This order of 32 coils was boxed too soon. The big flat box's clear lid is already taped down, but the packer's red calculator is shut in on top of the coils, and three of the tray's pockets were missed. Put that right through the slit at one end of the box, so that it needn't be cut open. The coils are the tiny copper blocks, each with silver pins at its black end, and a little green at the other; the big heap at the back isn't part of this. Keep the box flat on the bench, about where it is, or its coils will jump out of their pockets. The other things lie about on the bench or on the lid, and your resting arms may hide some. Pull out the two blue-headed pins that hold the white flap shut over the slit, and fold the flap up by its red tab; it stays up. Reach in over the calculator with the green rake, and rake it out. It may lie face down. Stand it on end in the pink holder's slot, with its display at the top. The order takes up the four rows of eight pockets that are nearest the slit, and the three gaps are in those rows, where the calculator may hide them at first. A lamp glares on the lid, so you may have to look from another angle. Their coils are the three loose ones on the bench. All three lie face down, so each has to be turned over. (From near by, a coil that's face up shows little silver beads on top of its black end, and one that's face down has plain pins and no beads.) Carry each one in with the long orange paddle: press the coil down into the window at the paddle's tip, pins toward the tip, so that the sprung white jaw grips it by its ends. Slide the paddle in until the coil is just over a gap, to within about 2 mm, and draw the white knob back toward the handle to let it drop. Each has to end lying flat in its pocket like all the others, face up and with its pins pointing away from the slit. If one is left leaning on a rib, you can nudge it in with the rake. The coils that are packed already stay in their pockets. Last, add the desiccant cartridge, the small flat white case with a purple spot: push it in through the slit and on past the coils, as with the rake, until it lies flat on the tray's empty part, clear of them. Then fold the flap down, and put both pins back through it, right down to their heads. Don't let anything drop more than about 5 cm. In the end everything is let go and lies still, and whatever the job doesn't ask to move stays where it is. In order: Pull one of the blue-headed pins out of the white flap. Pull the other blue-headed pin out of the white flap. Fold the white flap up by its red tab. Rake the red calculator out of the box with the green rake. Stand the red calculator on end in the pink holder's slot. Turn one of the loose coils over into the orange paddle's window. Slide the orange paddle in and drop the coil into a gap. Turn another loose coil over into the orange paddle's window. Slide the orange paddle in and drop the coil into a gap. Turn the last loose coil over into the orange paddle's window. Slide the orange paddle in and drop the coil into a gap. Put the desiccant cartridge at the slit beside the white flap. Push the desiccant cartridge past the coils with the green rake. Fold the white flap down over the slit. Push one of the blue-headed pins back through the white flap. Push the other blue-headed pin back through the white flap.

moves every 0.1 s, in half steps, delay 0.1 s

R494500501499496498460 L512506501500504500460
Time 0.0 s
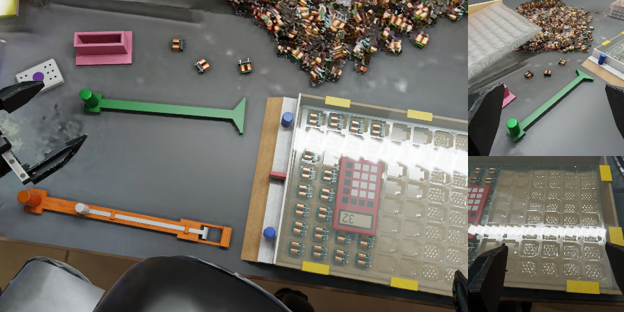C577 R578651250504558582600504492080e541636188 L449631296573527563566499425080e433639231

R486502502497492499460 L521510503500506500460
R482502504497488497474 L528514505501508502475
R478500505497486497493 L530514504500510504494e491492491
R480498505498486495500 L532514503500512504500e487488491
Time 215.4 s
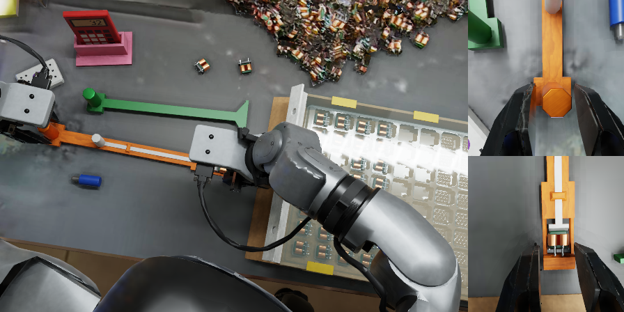C577 R495672287459591508519500598027e541613252 L431670300544589489480498402030e419610264

R501484502498500501508 L504498505501498497470
R503484501498500501505 L504498505501498497483
R503484501 L504498505501498497483
R502484499 L506498504501498497483
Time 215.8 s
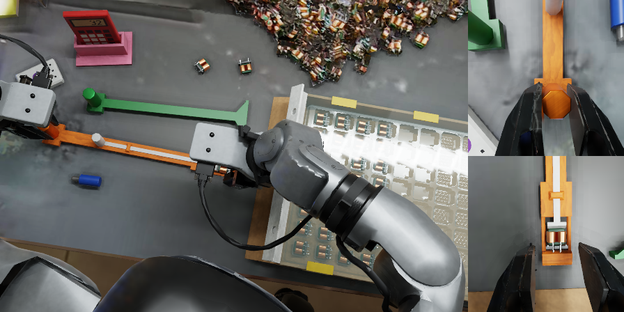C577 R496671287460591508519500598035e541612252 L431670300544589489480498402018e419610264

R502484499 L506498504
R502484499 L504498505
R502482499 L503498503
R503482501 L503498503
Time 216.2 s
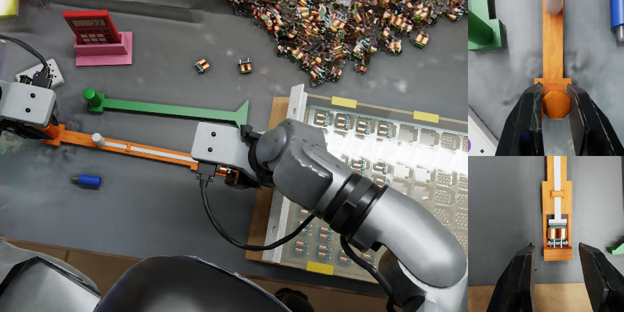C577 R496669287460591508519500598035e542611252 L431670300544589489481498402018e419610264

R501486502 L504494505
R498492501 L503492503
R498494501 L503492503e501488506
R498494501 L504494505e501490506
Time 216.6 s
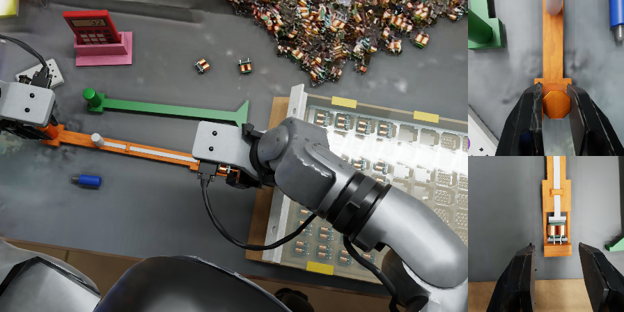C577 R497668287460591507519500598035e543611252 L431670300544589489481497402018e419610264

R499494503 L506496504
R499494503 L506498504
R499494503 L507498506
R499494503 L504498505
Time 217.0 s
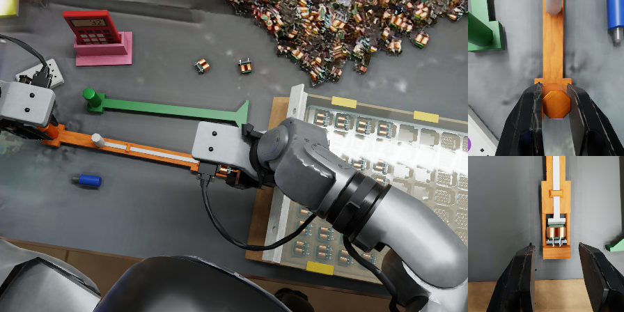C577 R496668287460591507519500598035e543611252 L431670300544589489481497402018e419608265

R499494503 L504498505
R499494503 L504498505
R499494503 L504498505
R501494502 L504498505
R501496502 L506498504
L504498505
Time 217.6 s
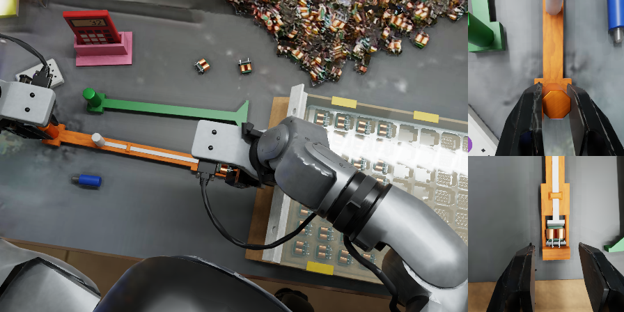C577 R496667287459591507519500598035e543610252 L431670300544589489480497402018e419608265

L506498504
L504498505
R504488500501502502540 L504498505
R510478502501502502540 L503498503
R512470501501502502530 L503498503
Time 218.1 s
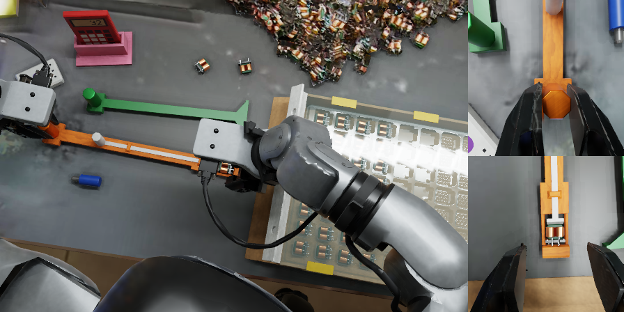C577 R497666287459591508520500598059e544610252 L432670300545589489480498402018e419608265

R512470501501502502511 L503498503
R511470499 L506498504
R511468499 L506498504
R511468499500500504500 L504498505
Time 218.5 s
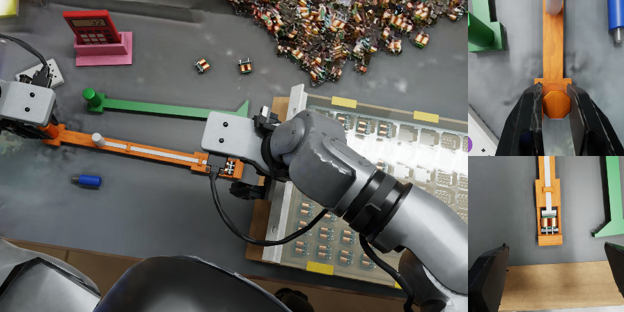C577 R500661288459591509521500598079e546607251 L431670300545589489481497402018e419608265

R513470500 L503498503
R516472501500502504500 L503498503
R517470503 L503498503
R517472503502502504500 L504498505
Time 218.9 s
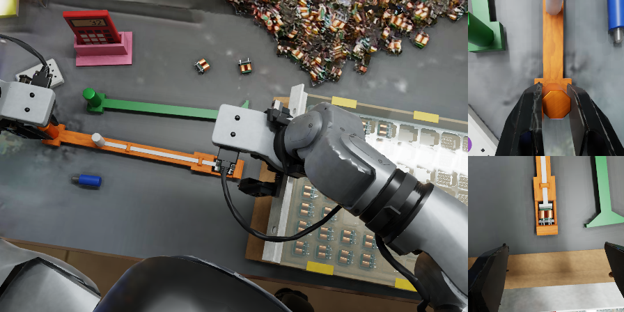C577 R503656288457590509523501597079e549604250 L431670300545589489481497402018e419608265

R517472503 L504498505
R516472501 L504498505
R517470503502502504500 L504498505
R519474502 L503494503
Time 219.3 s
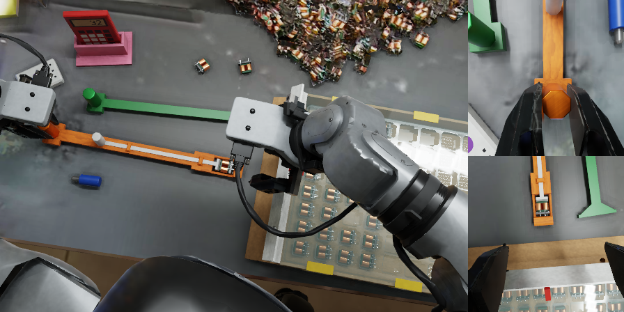C577 R506651288457590510524500597079e552601249 L432670300545589489481498402018e419608265

R521476503 L505490502
R524478504502500504500 L505486502502500499490
R525478506 L507484506
R527478507502502504500 L506486504
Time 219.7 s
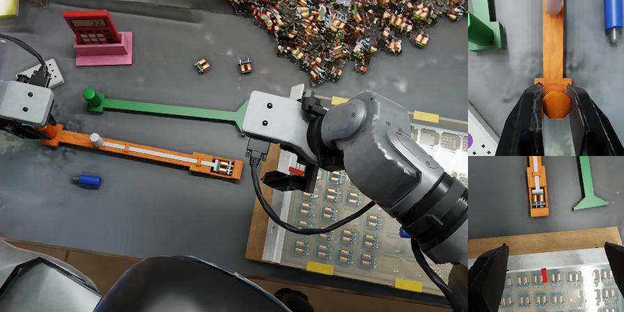C577 R510648288455589510524501597079e554599247 L431668299544589489480497402018e419606265

R528478509 L506486504504498500490
R528480509503504503500 L504486505
R531486510 L510486507
R534490511503504503500 L513488509
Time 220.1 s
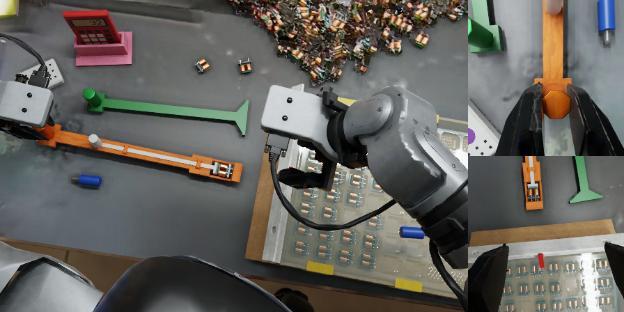C577 R514644289453588510525502597079e557597245 L431666299543590489480497402018e418603264

R535496510 L510488507
R539498509 L508488507502498499490
R539500509503504501500 L508488507
R541502508 L508490507
